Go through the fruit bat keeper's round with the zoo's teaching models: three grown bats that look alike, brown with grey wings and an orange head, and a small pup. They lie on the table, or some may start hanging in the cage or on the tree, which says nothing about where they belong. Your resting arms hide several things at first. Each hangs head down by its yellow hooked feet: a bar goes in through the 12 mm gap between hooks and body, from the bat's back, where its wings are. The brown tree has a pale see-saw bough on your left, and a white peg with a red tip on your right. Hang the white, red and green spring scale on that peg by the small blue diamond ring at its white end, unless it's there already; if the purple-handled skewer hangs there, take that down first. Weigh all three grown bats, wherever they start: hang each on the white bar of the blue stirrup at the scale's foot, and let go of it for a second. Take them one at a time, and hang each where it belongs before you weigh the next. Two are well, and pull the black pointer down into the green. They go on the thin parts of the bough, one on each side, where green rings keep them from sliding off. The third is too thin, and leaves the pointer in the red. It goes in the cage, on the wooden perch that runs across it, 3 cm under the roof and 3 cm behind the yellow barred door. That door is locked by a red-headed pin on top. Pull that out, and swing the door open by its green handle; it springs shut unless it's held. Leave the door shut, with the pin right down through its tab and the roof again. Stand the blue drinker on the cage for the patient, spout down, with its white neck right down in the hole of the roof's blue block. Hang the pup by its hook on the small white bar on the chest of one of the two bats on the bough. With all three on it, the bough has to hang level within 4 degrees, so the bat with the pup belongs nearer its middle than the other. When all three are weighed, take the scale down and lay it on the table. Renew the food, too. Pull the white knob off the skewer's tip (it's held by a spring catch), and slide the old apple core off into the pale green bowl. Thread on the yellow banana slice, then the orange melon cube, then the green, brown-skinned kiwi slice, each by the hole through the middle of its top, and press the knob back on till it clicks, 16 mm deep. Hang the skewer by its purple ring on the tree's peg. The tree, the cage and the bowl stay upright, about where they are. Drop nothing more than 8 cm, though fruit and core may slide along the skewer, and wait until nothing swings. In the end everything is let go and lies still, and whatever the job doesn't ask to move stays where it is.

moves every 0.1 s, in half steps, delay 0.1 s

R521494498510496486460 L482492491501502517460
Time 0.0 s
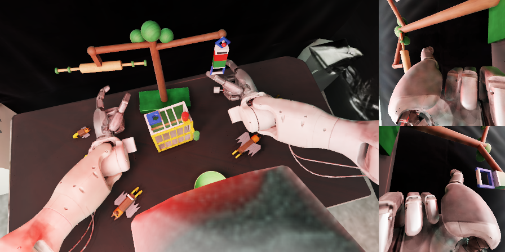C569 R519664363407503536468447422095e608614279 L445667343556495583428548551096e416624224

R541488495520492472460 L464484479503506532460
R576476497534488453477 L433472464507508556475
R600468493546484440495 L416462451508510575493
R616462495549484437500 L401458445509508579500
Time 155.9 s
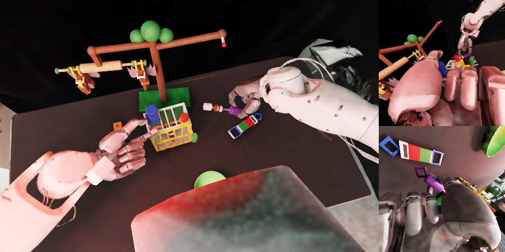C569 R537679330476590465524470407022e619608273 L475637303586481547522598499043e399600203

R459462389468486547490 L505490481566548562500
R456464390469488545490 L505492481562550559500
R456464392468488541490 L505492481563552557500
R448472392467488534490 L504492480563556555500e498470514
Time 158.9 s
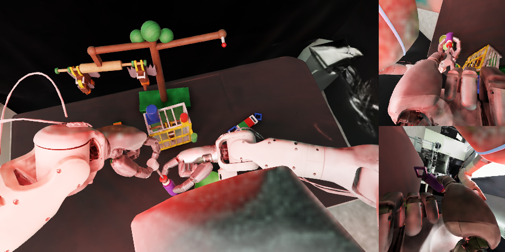C569 R487665271443514419567450444022e606628271 L477641281535587464513533593019e399589211

L500500500500500500484
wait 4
L499494504
L496488505
L494486507
L494486507
L493482509
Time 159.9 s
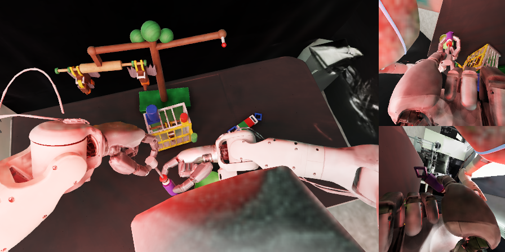C569 R487665271443514419567450444022e606628271 L476638282535587465512533594019e399588211

L491476510
L491472510
L490470512
L496484507
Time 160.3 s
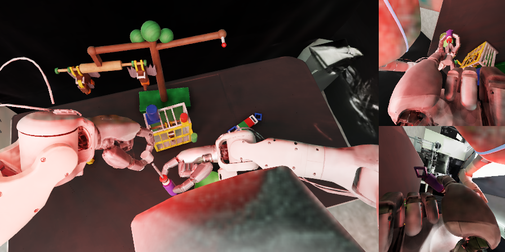C569 R487665271443514419567450444022e606628271 L474632285535587465512533593019e399587211

hold
hold
hold
L488518505507498504490
L476536512512494510490
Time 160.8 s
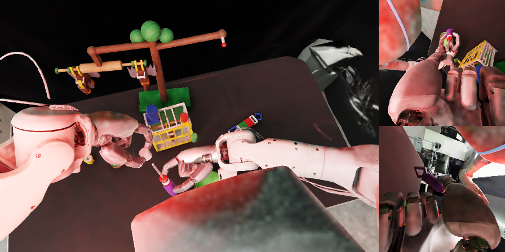C569 R487665271443514419567450444022e606628271 L473633285534588467512531594019e399587211

L468572512517494515490
L464600509519494520490
L466614501519496520490
L470620498519498520490
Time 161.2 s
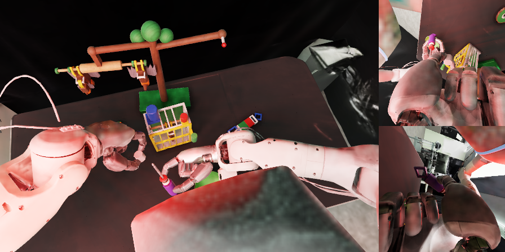C569 R487665271443514419567450444022e606628271 L465653287522596481504518598019e399591208

L471622494517498519490
L471624492517498519490
L475616493518500518490
L479610492516502517490
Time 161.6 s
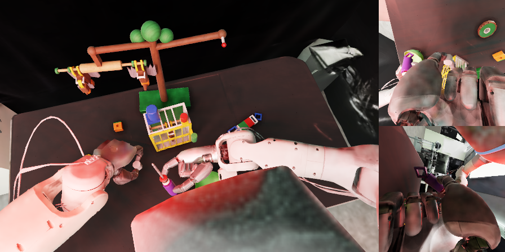C569 R487665271443514419567450444022e606628271 L459679287508600495501505600019e400597208

L487588494509500511490
L495570496505500505490
L498552499
L502542499
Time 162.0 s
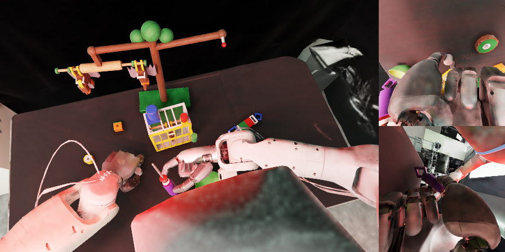C569 R487665271443514419567450444022e606628271 L457695286502600500502500600019e401603211

L500528500
L500518500
L499510502
L502502501
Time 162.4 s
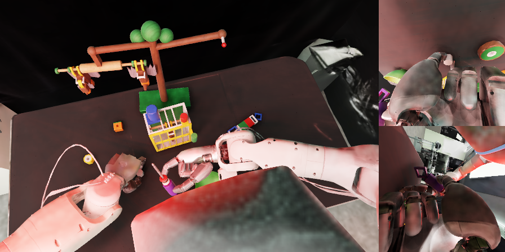C569 R487665271443514419567450444022e606628271 L457699286502600500502500600019e402605213

hold
hold
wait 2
L500500500500500500525
L500500500500500500525
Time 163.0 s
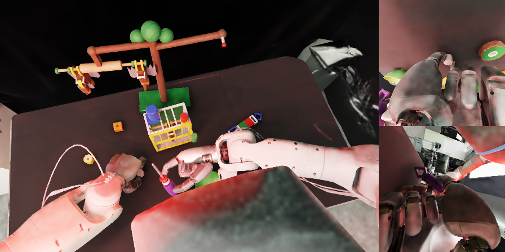C569 R487665271443514419567450444022e606628271 L457699286502600500502500600020e402605213

L500500500500500500518
hold
hold
hold
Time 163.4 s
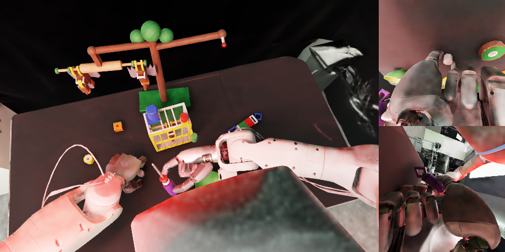C569 R487665271443514419567450444022e606628271 L457699286502600500502500600038e402604212

hold
L500478500
L500456500
L502438501497498495500
L504430499494496490500
L524412490484492462500
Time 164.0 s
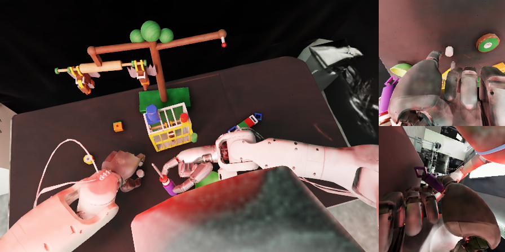C569 R487665271443514419567450444022e606628271 L458687285505600498500502600038e400600208

L541398480471488434500
L545390480467494426500
L548386476467500424500
L546404478475504435500
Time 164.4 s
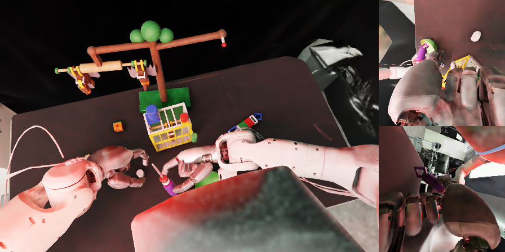C569 R487665271443514419567450444022e606628271 L468664280556579476504526596038e398596202

L543422479480506446500
L536452483485504465500
L526478489491502479500
L514492494497502489500
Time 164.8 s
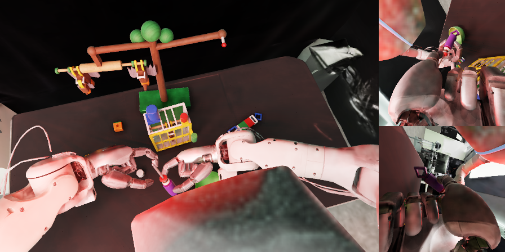C569 R487665271443514419567450444022e606628271 L476652277575557467515534593038e398595201

L505498497
hold
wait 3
L511508497
L523516492
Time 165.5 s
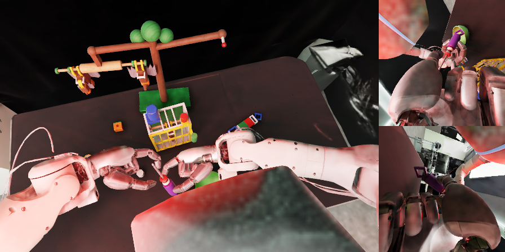C569 R487665271443514419567450444022e606628271 L478653276576556467516533593038e398596201

L524518488
L522516488
L519514491
L516512494
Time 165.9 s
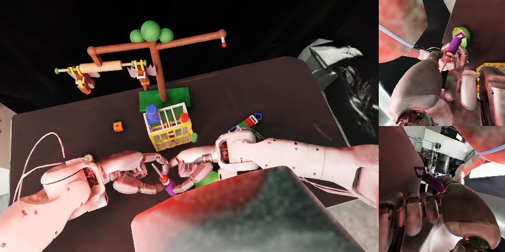C569 R487665271443514419567450444022e606628271 L483656274576556467516533593038e399597202

L509506496499500498460
L502502499499500498460
L500500500500500500490
L502498501500500500490
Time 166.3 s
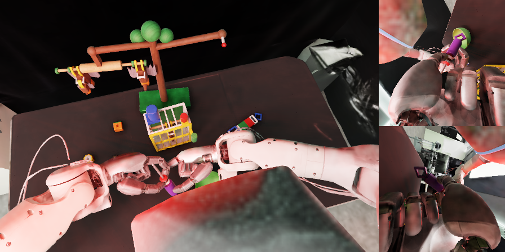C569 R487665271443514419567450444022e606628271 L483657274577555466516534593013e399597203

L500500500500500500490
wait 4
L496488505
L493476510
L487462515
L482454518
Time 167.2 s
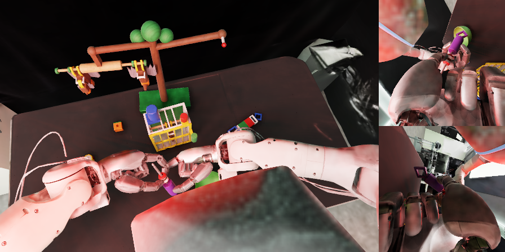C569 R487665271443514419567450444022e606628271 L482652276577555466516534593013e398596202

L481446524
L478444525
L478444525
L479444523
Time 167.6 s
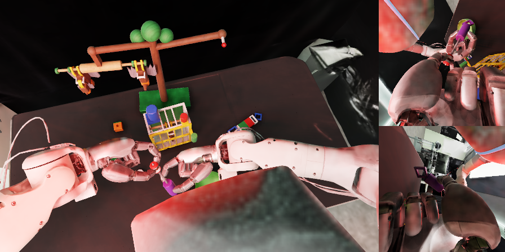C569 R487665271443514419567450444022e606628271 L477640281577555466516534593013e398593202

L484456518
L488468513
L494484507
L499496502
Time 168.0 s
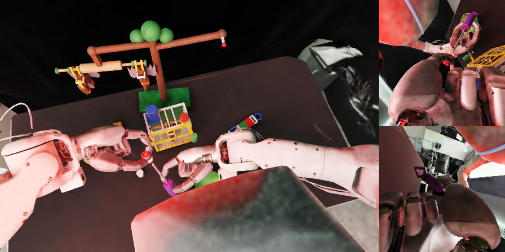C569 R487665271443514419567450444022e607627271 L475633284577555467516534593013e398592202

hold
hold
R524498505
R545496509498500501490
R580494525 L516514496503506503490
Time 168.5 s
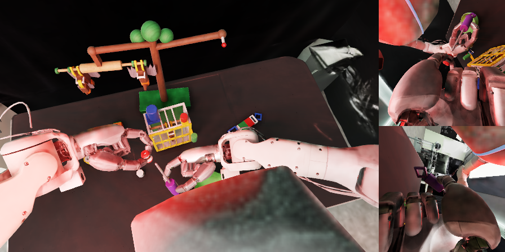C569 R492665272443514419567450445022e611625269 L475633284577555467516534593013e398592204

R604490536 L531528492507514506490
R615490547502504499490 L557548483512524510490
R618490552504504499490 L574564480516532511490
R620490555503506497490 L584572474520540510490
